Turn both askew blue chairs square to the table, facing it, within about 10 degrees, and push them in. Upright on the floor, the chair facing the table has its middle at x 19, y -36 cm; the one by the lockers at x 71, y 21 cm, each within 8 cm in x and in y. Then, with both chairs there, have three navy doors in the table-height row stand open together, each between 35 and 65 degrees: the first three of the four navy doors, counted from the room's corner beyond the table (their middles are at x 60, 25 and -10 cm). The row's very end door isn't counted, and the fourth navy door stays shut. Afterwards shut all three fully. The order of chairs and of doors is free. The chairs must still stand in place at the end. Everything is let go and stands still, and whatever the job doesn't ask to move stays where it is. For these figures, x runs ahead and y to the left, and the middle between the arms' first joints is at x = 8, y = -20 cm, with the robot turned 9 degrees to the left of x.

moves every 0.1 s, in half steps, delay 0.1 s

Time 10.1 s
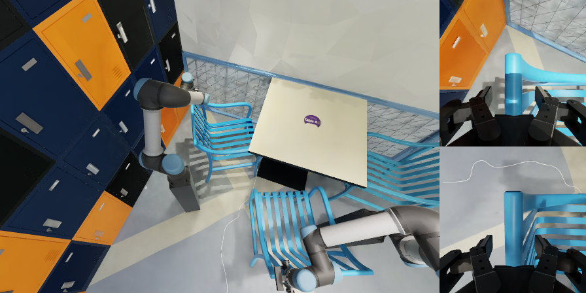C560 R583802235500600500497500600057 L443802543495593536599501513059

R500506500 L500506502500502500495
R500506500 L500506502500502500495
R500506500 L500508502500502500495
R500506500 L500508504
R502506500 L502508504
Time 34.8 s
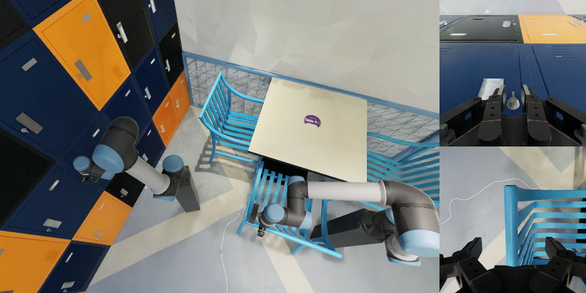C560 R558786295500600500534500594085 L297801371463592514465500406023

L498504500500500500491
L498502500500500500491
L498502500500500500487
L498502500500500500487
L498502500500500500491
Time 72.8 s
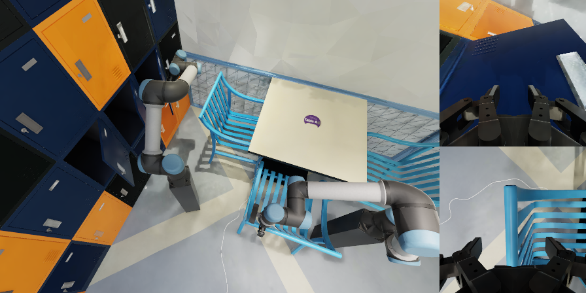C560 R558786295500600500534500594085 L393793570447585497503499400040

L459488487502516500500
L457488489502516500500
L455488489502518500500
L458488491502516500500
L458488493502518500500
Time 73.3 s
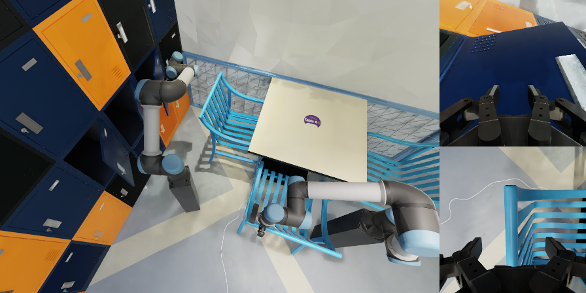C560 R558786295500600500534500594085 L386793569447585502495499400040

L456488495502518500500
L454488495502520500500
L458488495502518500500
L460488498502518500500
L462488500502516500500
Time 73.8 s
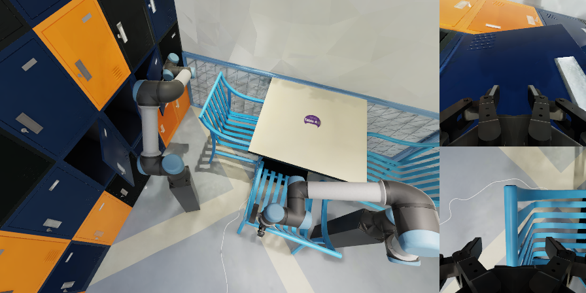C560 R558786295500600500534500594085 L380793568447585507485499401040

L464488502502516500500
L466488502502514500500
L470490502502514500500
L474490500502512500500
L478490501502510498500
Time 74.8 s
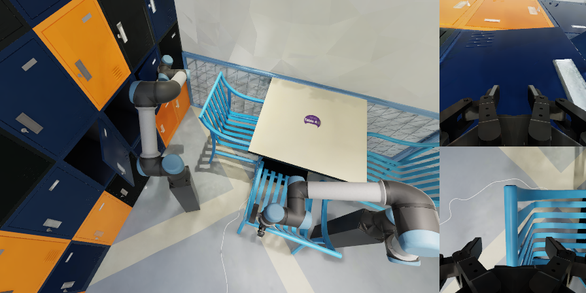C560 R558786295500600500534500594085 L372793568449585514473499404040

L486488503502508500500
L488488503502508500500
L488488501502506500500
L490488501502506500500
L490488501
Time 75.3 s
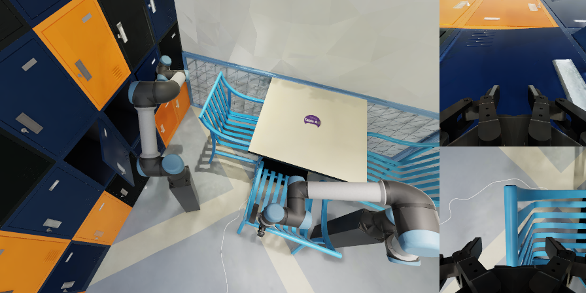C560 R558786295500600500534500594085 L369793568449585516469499405040

L492488501502506500500
L492488501
L492488501
L492488501
L492488503
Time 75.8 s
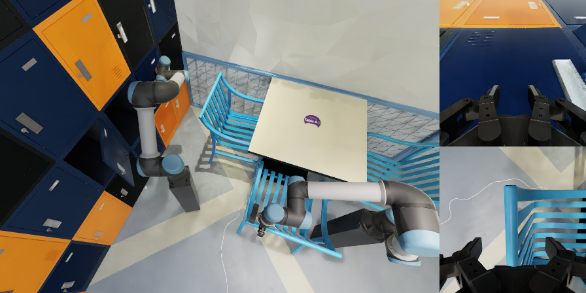C560 R558786295500600500534500594085 L368793568450585517466499406040

L492490503
L492490503
L494490506
L494490506
L496490506
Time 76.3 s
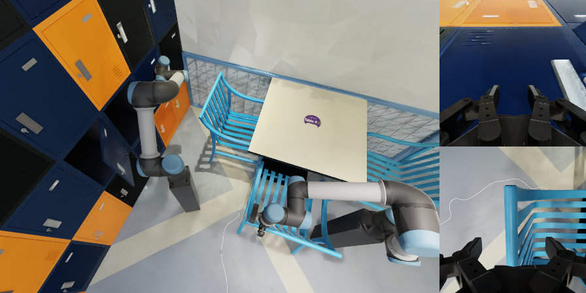C560 R558786295500600500534500594085 L367793568450585517466499406040

L498492506
L498494504
L500494504
L500494504
L500496504
L500496502
hold
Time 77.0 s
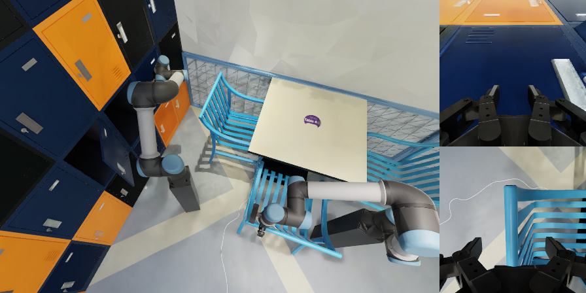C560 R558786295500600500534500594085 L366792569450585518466500406040

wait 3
L498500500
hold
hold
L496500502
L496500502
L496500502
L500500500
hold
L502500498
hold
L504500496
L504500496
L527458486
L551416479
L551418479
L541434483
L527458488
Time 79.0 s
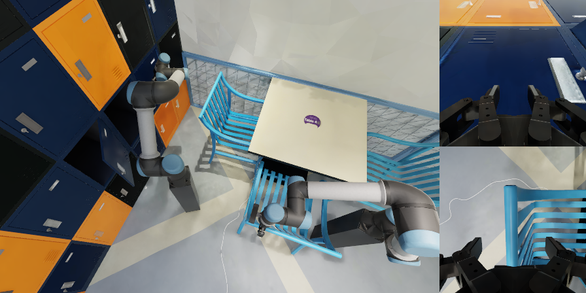C560 R558786295500600500534500594085 L370785567450585518466500406040

L517478491
L510488495
L506496496
hold
hold
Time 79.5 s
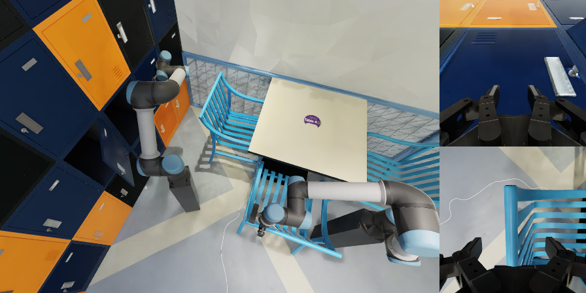C560 R558786295500600500534500594085 L373781566450585518466500406040

L498504500
L498504500
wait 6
L499504490
L498506462498492498500
L497510418498484498500
L497512364500474496500
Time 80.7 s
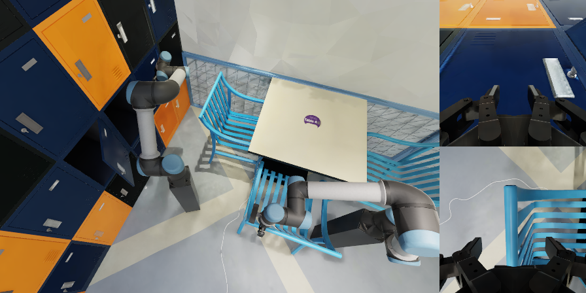C560 R558786295500600500534500594085 L373782565450585518467500406040

L496516309500464496500
L495522263500456498500
L495528229500452498500
L496522281500462500500
L496526271500460500500
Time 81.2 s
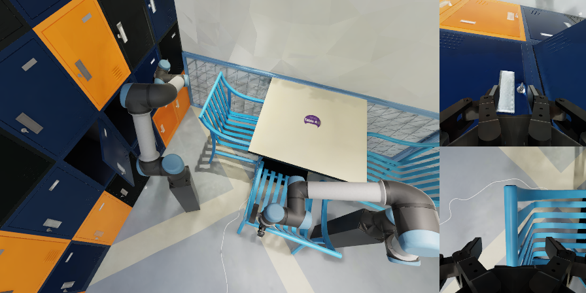C560 R558786295500600500534500594085 L372785536449586508485499401040

L496530269500462502500
L495532265502462502500
L496532279502464504500
L497526323502472504500
L497518382502482502500
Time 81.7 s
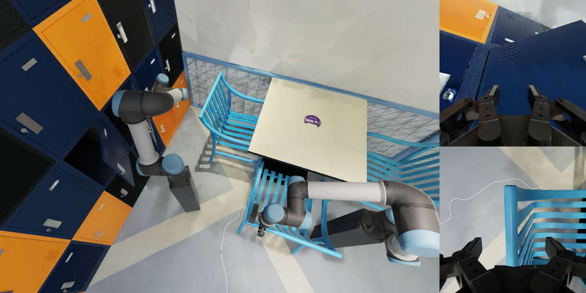C560 R558786295500600500534500594085 L371790502448585497504499400040

L500508430500488502500
L500502466
L501498484
L500498494
L502498498
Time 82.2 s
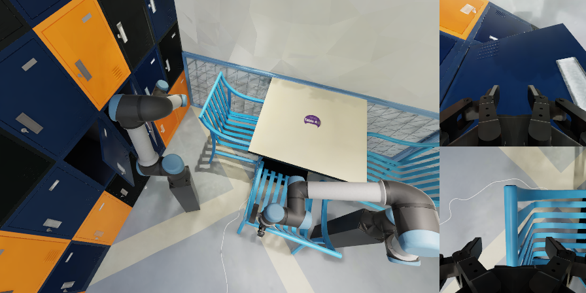C560 R558786295500600500534500594085 L371792491447585493511499401040

L502498498
hold
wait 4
L490500497500504500500
L480500493500506500500
L469500488500508500500
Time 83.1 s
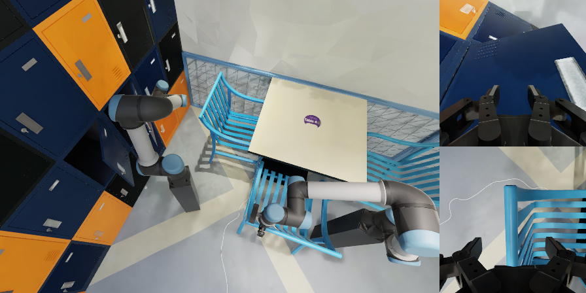C560 R558786295500600500534500594085 L371792490447585494511499401040

L461500486502510500500
L457500483502510500500
L459500485502510500500
L459500485500512500500
L457500485500512500500
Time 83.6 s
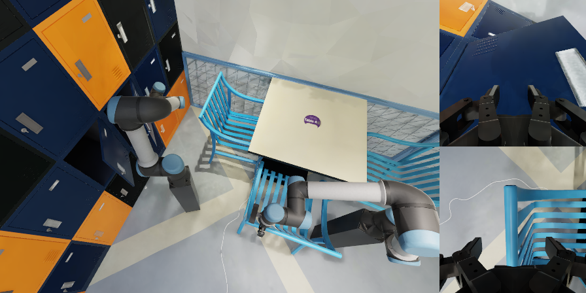C560 R558786295500600500534500594085 L366792488447585497506500400040

L455498483500514500500
L459498485500514500500
L457498485500516500500
L455500487500518500500
L453500489500518500500
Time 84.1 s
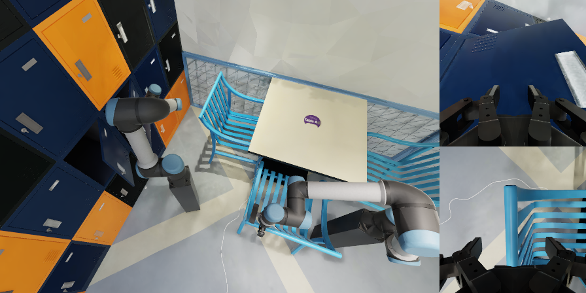C560 R558786295500600500534500594085 L360792486447585500499499400040

L457500489500516500500
L456500491500518500500
L454502493500518500500
L454502493500518500500
L456504495500516500500
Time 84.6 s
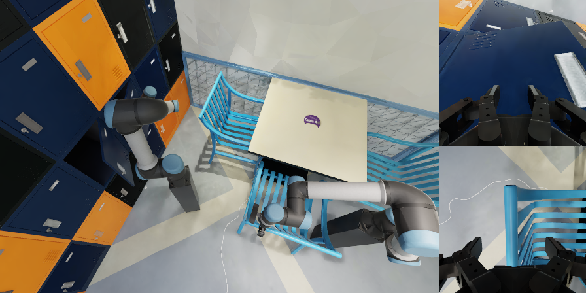C560 R558786295500600500534500594085 L353791485447585505489500401040

L458504495500516500500
L460506498500516500500
L462506498500516498500
L464506500500514498500
L468506500500514498500
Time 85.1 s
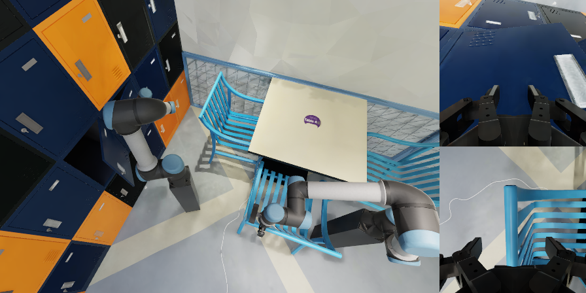C560 R558786295500600500534500594085 L347791484448585510481500402040

L472506500498510500500
L476504500500510500500
L478504503500510500500
L478504503500510500500
L480504503500510500500
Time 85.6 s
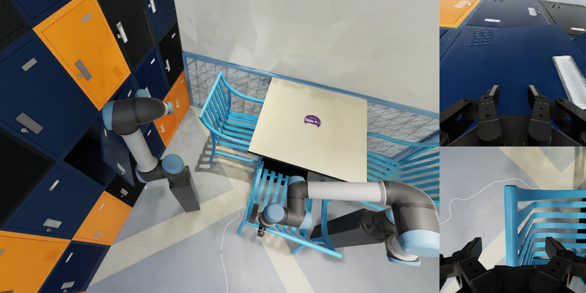C560 R558786295500600500534500594085 L343792484449585513475500403040

L480504503500510500500
L482502503500508500500
L484502505500508500500
L484502505500508500500
L486502505500506500500
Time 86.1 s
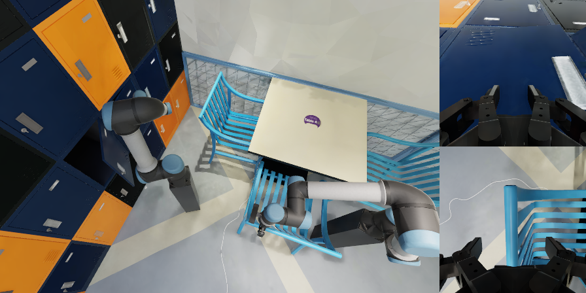C560 R558786295500600500534500594085 L341792484449585516470500405040

L486502505
L488502503500504500500
L488502503500504500500
L488502503
L490502503500504500500
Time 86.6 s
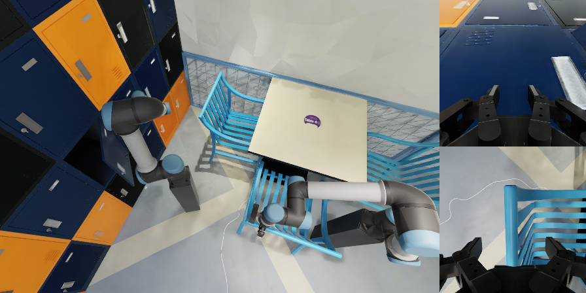C560 R558786295500600500534500594085 L339792484450585517467500406040

L490502505
L490502505
L490502507
L490502507
L490502507
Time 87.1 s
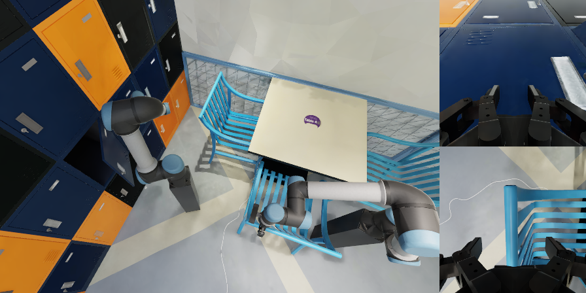C560 R558786295500600500534500594085 L338792485450585518466499406040

L490502505
L492502505
L494502504
L496502504
L496502504
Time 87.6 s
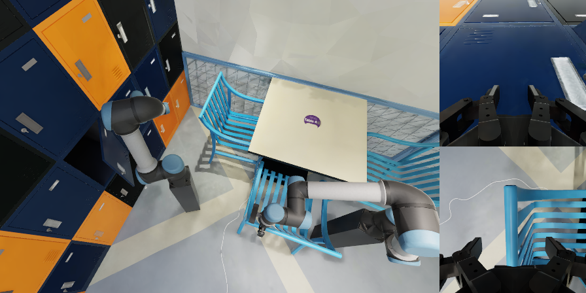C560 R558786295500600500534500594085 L337792485450585518466499406040

L496502504
L498502502
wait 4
L500500500
L498500500
hold
L498500502
L496500502
L496500502
L496500502
